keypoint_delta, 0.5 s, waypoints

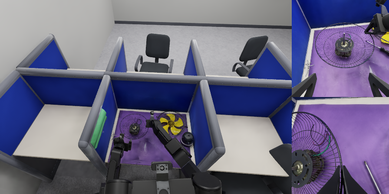R 16 1201 710, -36 79 49, 93 32 17, 4. L -160 1094 508, 20 51 84, 97 -1 -23, 86. Camera 1304, 0 76 65, 100 0 0

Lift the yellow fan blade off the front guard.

R499502499480493498521508505 L500500500504500499496500501
